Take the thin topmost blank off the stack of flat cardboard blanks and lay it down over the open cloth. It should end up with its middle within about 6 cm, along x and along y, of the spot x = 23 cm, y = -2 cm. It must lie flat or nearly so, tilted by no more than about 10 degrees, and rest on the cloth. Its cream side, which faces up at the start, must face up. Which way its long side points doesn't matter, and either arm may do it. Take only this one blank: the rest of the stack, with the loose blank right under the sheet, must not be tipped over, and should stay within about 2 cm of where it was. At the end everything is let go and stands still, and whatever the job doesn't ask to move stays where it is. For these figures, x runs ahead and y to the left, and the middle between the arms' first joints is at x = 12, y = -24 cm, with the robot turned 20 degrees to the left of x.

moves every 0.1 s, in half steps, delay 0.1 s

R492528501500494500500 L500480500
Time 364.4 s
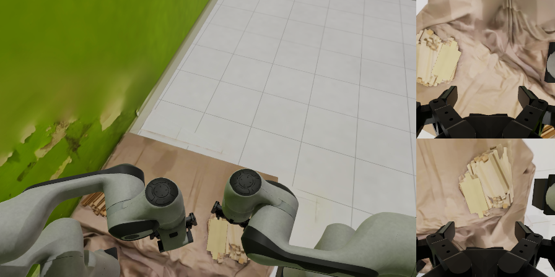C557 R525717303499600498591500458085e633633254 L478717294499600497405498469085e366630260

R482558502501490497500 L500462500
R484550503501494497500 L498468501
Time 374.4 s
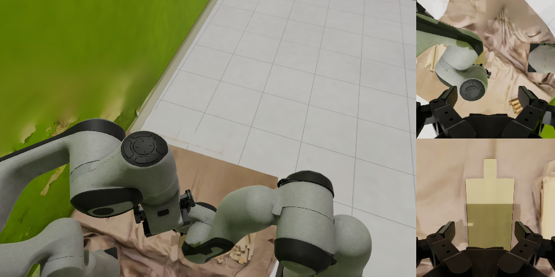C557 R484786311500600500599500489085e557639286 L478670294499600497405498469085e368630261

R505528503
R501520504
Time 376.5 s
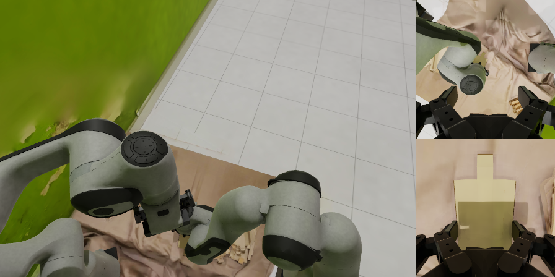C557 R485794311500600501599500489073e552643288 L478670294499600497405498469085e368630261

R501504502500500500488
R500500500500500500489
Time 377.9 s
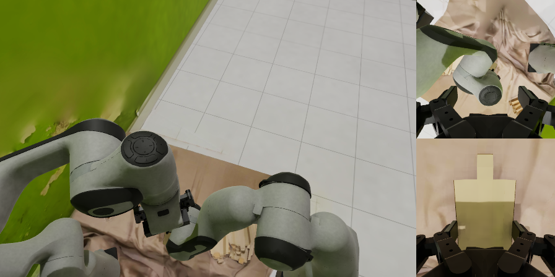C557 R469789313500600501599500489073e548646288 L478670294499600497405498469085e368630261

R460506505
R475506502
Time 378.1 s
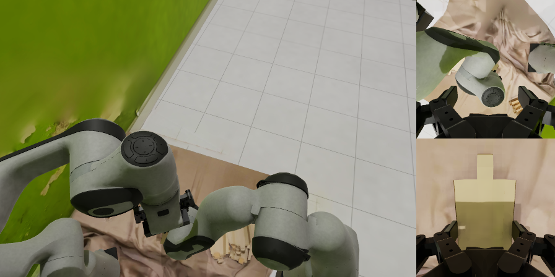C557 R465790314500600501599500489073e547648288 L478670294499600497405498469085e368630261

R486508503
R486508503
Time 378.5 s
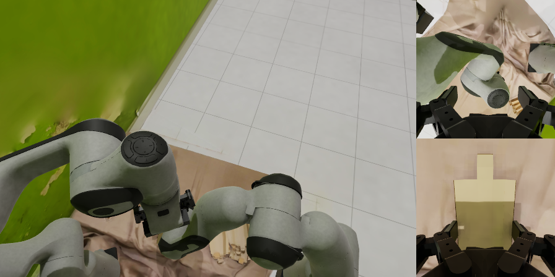C557 R462791315500600501599500489073e544650289 L478670294499600497405498469085e368630261

R487506500
R490508501
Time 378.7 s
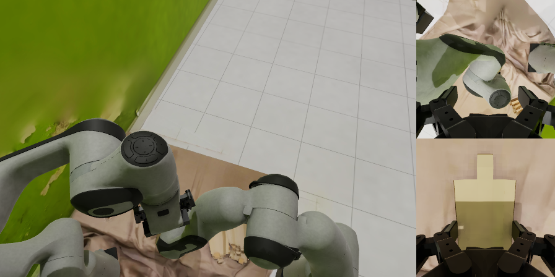C557 R460792315500600501599500489073e543652289 L478670294499600497405498469085e368630261

R490512501
R494510502
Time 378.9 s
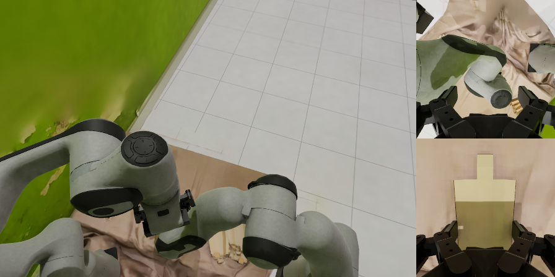C557 R459793315500600501599500489073e542652289 L478670294499600497405498469085e368630261

R496504501
hold
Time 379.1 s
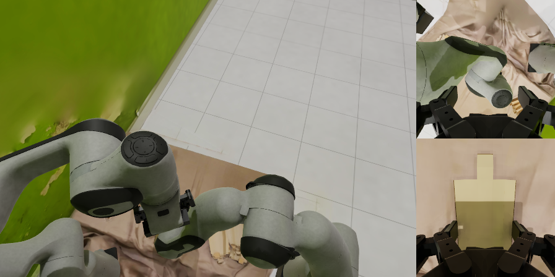C557 R459794315500600501599500489073e541653290 L478670294499600497405498469085e368630261

hold
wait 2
R500500500500500500514
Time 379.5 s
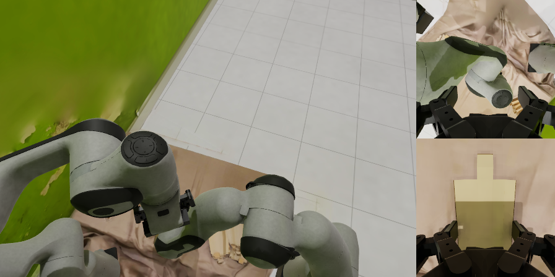C557 R459794315500600501599500489073e541653290 L478670294499600497405498469085e368630261

R500498500500500500512
R500494500500500500512
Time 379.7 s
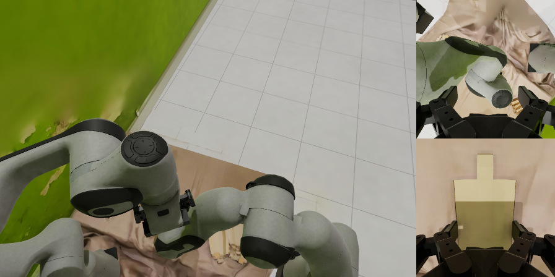C557 R459794315500600501599500489077e541653290 L478670294499600497405498469085e368630261

R500488500
R502466499
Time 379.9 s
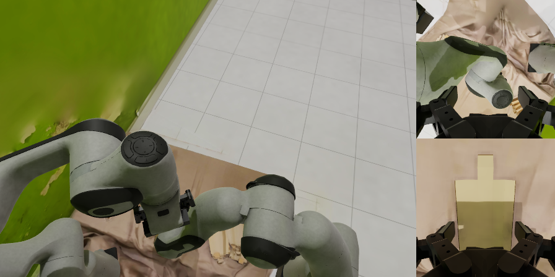C557 R458793315500600501599500489085e542653290 L478670294499600497405498469085e368630261

R502446499
R502422499
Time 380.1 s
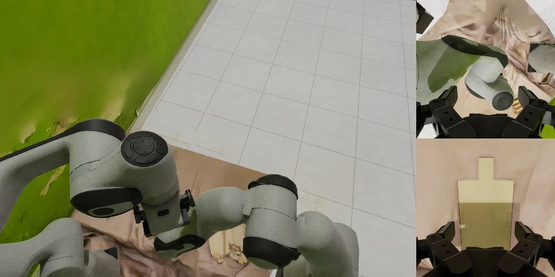C557 R458789315500600501599500489085e544651289 L478670294499600497405498469085e368630261

R501412497
R503450497
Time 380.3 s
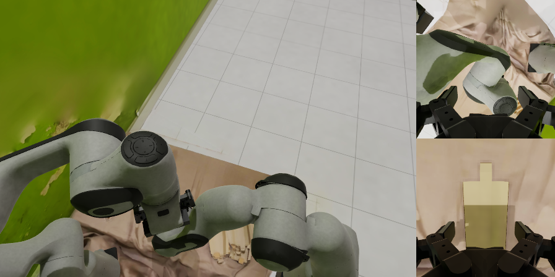C557 R458780315500600501599500489085e547647287 L478670294499600497405498469085e368630261

R503488497
R502516499
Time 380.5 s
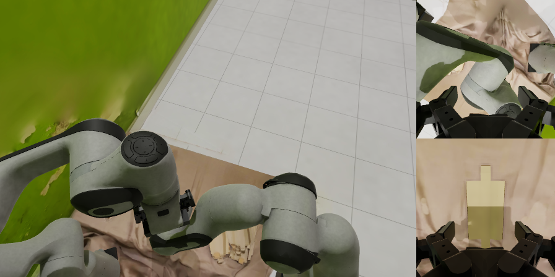C557 R459774315500600501599500489085e550644286 L478670294499600497405498469085e368630261

R498508501
hold
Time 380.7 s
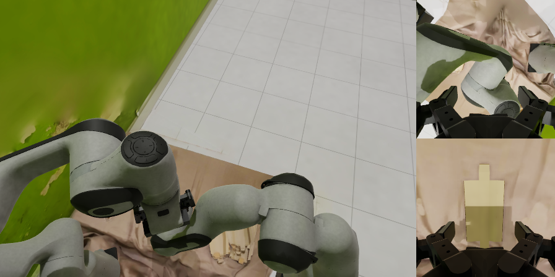C557 R459776315500600501599500489085e550645287 L478670294499600497405498469085e368630261

hold
hold
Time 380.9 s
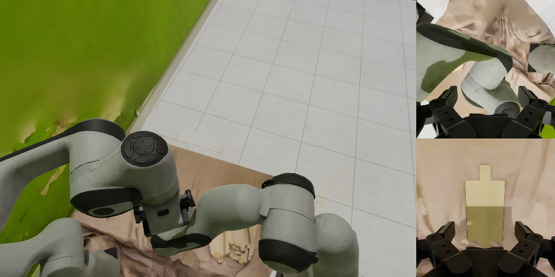C557 R459776315500600501599500489085e550644287 L478670294499600497405498469085e368630261

hold
hold
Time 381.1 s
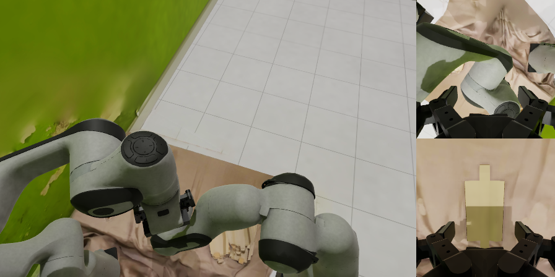C557 R459776315500600501599500489085e550644287 L478670294499600497405498469085e368630261

hold
hold
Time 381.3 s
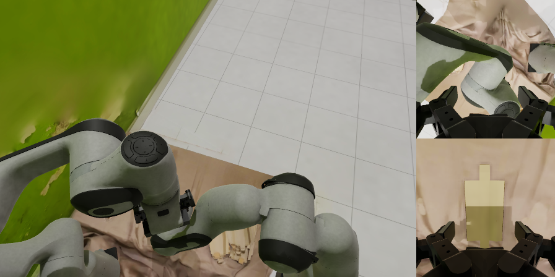C557 R459776315500600501599500489085e550644287 L478670294499600497405498469085e368630261

hold
hold
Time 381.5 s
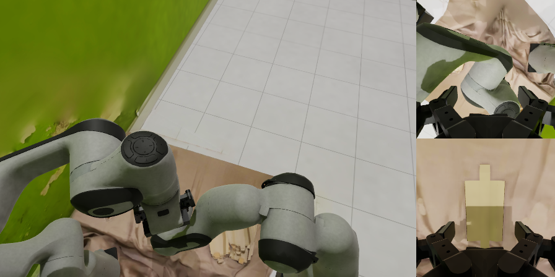C557 R459776315500600501599500489085e550644287 L478670294499600497405498469085e368630261

hold
hold
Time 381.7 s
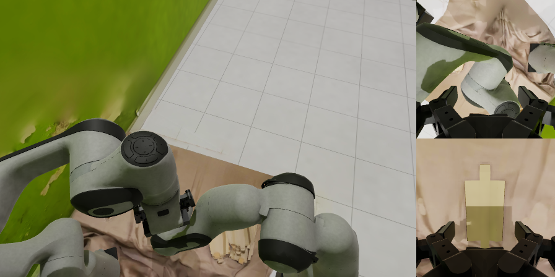C557 R459776315500600501599500489085e550644287 L478670294499600497405498469085e368630261

hold
hold
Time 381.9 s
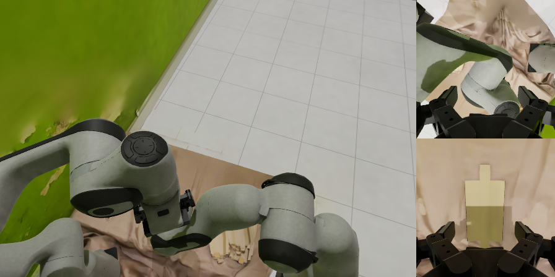C557 R459776315500600501599500489085e550644287 L478670294499600497405498469085e368630261

hold
hold
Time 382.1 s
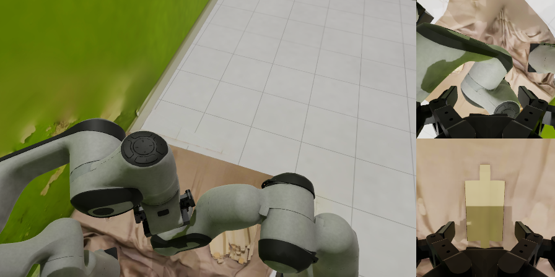C557 R459776315500600501599500489085e550644287 L478670294499600497405498469085e368630261

done
